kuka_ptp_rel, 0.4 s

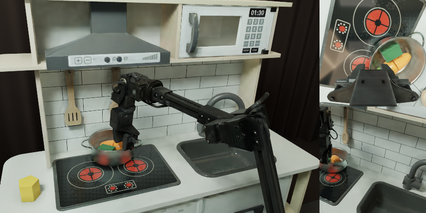R joints 19 23 -25 0 83 -87, 391 135 76, 15 5 -99, 95 28 16, 26. Camera -181 327 416, 83 -41 -38, -43 -90 4

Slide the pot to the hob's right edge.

PTP_REL {A1 -0.24, A2 0.09, A3 -0.40, A4 -0.06, A5 0.81, A6 0.05}
GRIP(26.1)
